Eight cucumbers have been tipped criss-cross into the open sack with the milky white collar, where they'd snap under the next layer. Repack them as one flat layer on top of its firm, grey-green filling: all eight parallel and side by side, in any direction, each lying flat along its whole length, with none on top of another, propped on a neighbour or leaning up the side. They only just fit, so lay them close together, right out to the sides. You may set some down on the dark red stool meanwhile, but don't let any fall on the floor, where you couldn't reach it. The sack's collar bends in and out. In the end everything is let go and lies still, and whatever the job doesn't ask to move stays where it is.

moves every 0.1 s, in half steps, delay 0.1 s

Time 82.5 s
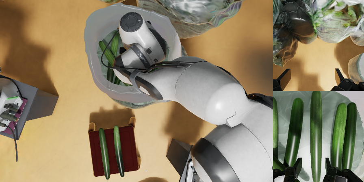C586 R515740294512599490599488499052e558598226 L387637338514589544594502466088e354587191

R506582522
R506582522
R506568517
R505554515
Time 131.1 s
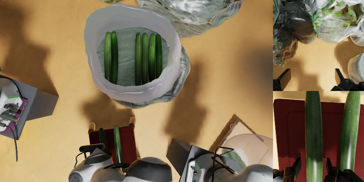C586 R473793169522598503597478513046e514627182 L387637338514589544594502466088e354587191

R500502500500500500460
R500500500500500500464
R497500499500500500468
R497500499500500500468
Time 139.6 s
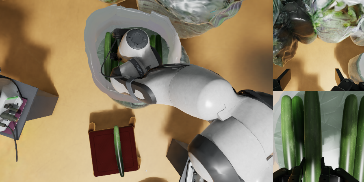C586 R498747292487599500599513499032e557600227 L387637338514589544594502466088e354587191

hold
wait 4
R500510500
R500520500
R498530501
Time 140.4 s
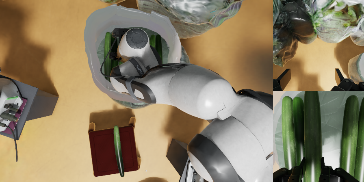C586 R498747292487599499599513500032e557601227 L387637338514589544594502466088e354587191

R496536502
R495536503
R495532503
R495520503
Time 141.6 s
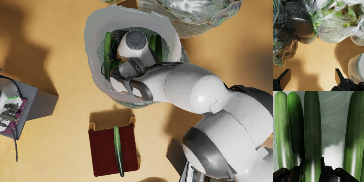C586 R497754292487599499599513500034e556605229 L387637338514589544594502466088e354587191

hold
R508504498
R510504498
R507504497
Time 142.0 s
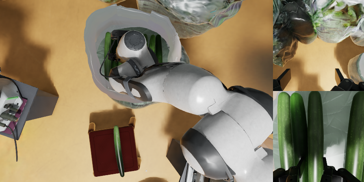C586 R496753293487599500599513500040e555605229 L387637338514589544594502466088e354587191

R505504496
R504502494
R502502495
R503500496
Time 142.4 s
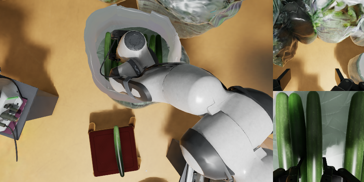C586 R497754293488599500599512500040e555605229 L387637338514589544594502466088e354587191

R505488496
R506476495
R509450496
R512426497
R519382493
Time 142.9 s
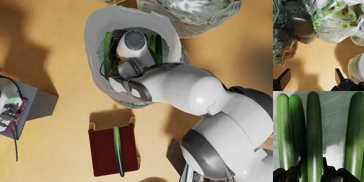C586 R496752293487599500599513499040e555604228 L387637338514589544594502466088e354587191

R529348491498498496500
R540316486494498492500
R549296482491498486500
R555288476492496482517
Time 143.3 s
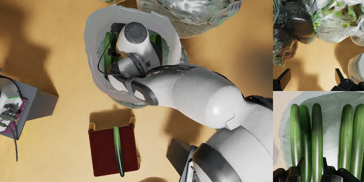C586 R498734294489599499599511500040e559593222 L387637338514589544594502466088e354587191

R556288474491496480517
R545302446493496479515
R532316421493494479506
R503358379495494480500
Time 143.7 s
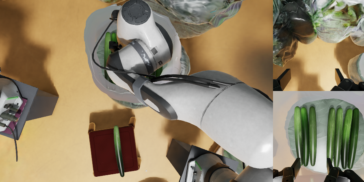C586 R503704291498600494600502500057e566579210 L387637338514589544594502466088e354587191

R481396346496492482500
R463446321498492486500
R453482310497492488500
R456510311499492489500
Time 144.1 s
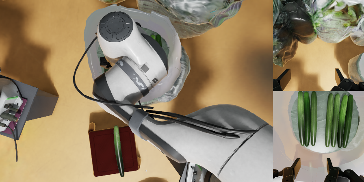C586 R497689270505600491600495503057e569570197 L387637338514589544594502466088e354587191

R461526317500492491500
R465542326503492492500
R467552334506494495500
R470568342506494495500
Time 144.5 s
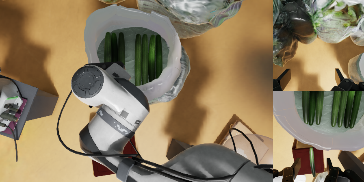C586 R489694241511599489599490507057e568568189 L387637338514589544594502466088e354587191

R472580345509494496500
R478596354509494496500
R480610362509494496500
R486626370507494497500
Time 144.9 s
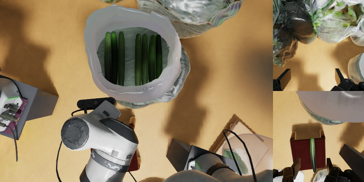C586 R485706217515599492599486508057e564568186 L387637338514589544594502466088e354587191

R487638378507494497500
R492650384507494497500
R495656390507494497500
R495660394505496497500
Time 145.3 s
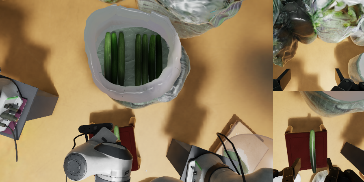C586 R484725197518598497598482510057e553574186 L387637338514589544594502466088e354587191

R495662399505496497500
R493650410505496497500
R489638419505496497500
R483614435504496500500
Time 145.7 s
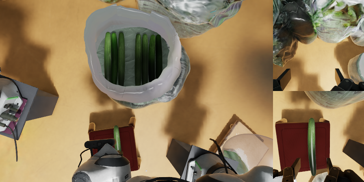C586 R488750179522598500597478511057e537586186 L387637338514589544594502466088e354587191

R478596448504496500500
R478570466
R476548478
R476528491
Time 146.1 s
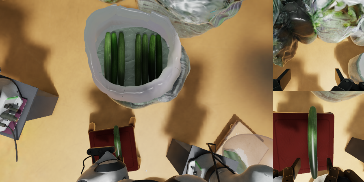C586 R488761172524597502596476512057e528595182 L387637338514589544594502466088e354587191

R477514498
R480506500
R483502501
R484502499
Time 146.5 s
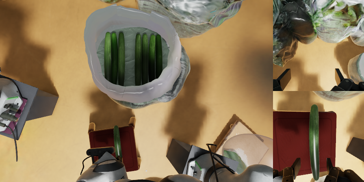C586 R487764172524597502596476511057e526597181 L387637338514589544594502466088e354587191

R488502499
R493504499
R496504497
R499502498
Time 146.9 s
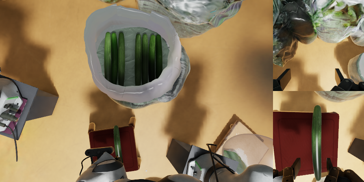C586 R485764172522597503597478512057e526598181 L387637338514589544594502466088e354587191

hold
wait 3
R504514500
R507528501
R517570503
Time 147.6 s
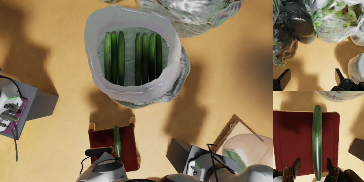C586 R485764171522598503597478512057e525599182 L387637338514589544594502466088e354587191

R524606504
R525626506
R524634504
R517616503
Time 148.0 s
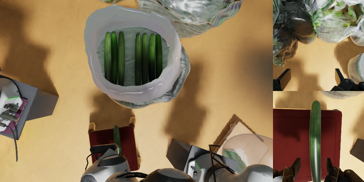C586 R489777172522598502597478512057e521607182 L387637338514589544594502466088e354587191

R508594503
R502568504
R500548504
R496528506
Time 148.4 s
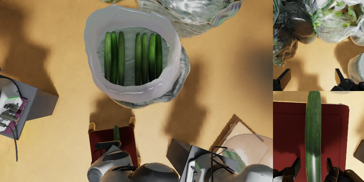C586 R492791172523597501597477512057e516619181 L387637338514589544594502466088e354587191

R496514506
R496504506
R495500504
R497500504
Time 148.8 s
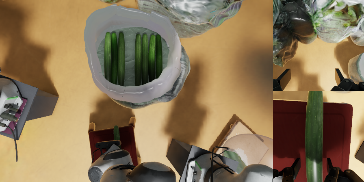C586 R492793172522597501597478512057e515622180 L387637338514589544594502466088e354587191

R498500505
R499500503503498501460
R499500503503498501460
R501498502502498499460
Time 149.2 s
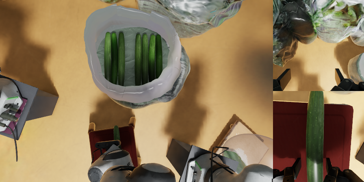C586 R492793172522598502597478513050e515622180 L387637338514589544594502466088e354587191

R500498500500500500460
R500498500500500500464
R498496501500500500468
R498496501500500500468
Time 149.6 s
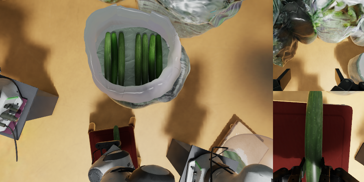C586 R492793172522597503597477513032e515622179 L387637338514589544594502466088e354587191

R498496501500500500468
R498496501
R498496501
R498496501
R498496501
R498496501
R498496501
R498496501
R498496501
hold
R504498500
R506498499
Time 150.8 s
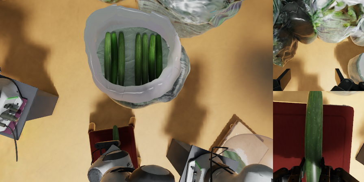C586 R491793172522598503597478513032e515622179 L387637338514589544594502466088e354587191

R506498499
R506498499
R506498499
R506498499
R504498500
R504498500
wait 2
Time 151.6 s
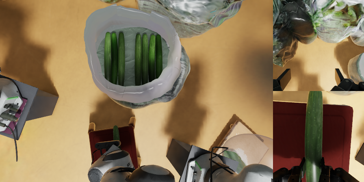C586 R492793172522597503597478513032e515622179 L387637338514589544594502466088e354587191

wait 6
R500488500
R500474500
R491442500
R486414498
R475370498
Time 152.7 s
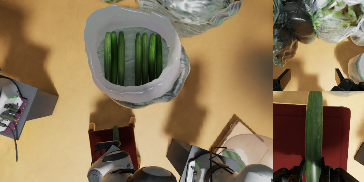C586 R491790173522597504597478513032e516618179 L387637338514589544594502466088e354587191

R470334501496502502490
R469310514
R473296528493502503490
R479296545493502503490
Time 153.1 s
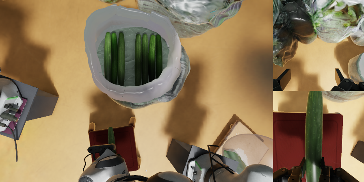C586 R485769174521598504597479512032e524602181 L387637338514589544594502466088e354587191

R484300556491500504490
R487304561490500507490
R484308560490500507490
R483312563488500508490
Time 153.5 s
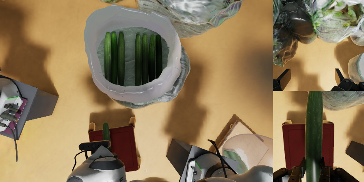C586 R481737185519598501598481511032e543581184 L387637338514589544594502466088e354587191

R482314566489500510490
R483322576487500510490
R488328587487502510490
R494342606485502511490
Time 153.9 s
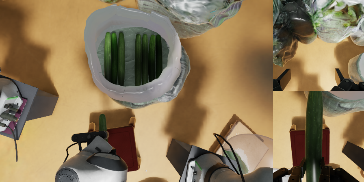C586 R480714196516599498598484511032e558570182 L387637338514589544594502466088e354587191

R494352620484502512490
R500374637479502512490
R506390650479502512490
R514416661477502513490
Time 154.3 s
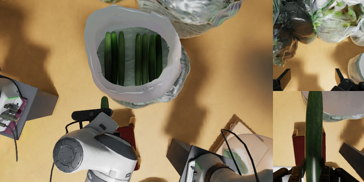C586 R485691218513599492599488509032e570565180 L387637338514589544594502466088e354587191

R517434669477500513490
R520454671477500513490
R520468676476500511490
R518482679476502511490
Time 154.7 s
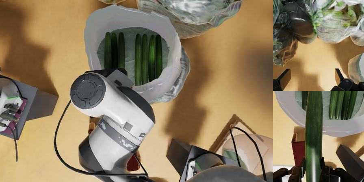C586 R493682240510598485599491508032e573565185 L387637338514589544594502466088e354587191

R516490685475502512490
R515496687475502512490
R515500692475502514490
R509530685477502513490
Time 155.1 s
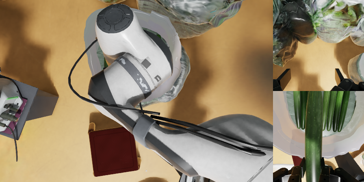C586 R504679266508597476600493507032e571570197 L387637338514589544594502466088e354587191

R504560679480502514490
R493606645484502512490
R481642615487502510490
R470666578491502509490
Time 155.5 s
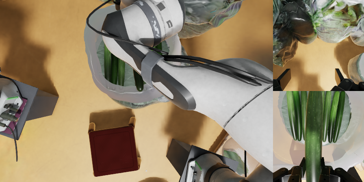C586 R511686288505595469600496505032e568580213 L387637338514589544594502466088e354587191

R462676555495502509490
R459672539509502509490
R461664529519502509490
R466646516533504509490
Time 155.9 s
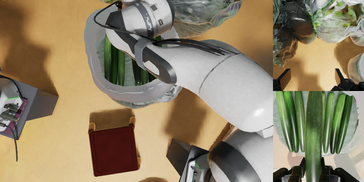C586 R511710293504594467600497503032e564591224 L387637338514589544594502466088e354587191

R473632499545504506490
R482620491546506503490
R489610485545506501490
R495596489536504501490
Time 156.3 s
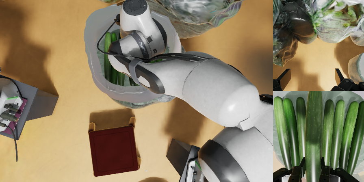C586 R507733292501599486600499501032e560594224 L387637338514589544594502466088e354587191

R498586496529504502490
R499566507521502501490
R496554515516502501490
R492536521512502501490
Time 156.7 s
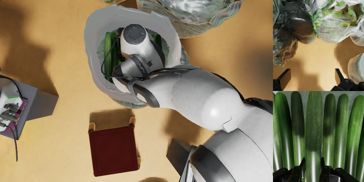C586 R508742289501600495600499500032e557595223 L387637338514589544594502466088e354587191

R489524523510502502490
R488516521508502503490
R488512521508500503490
R488512521507500501490
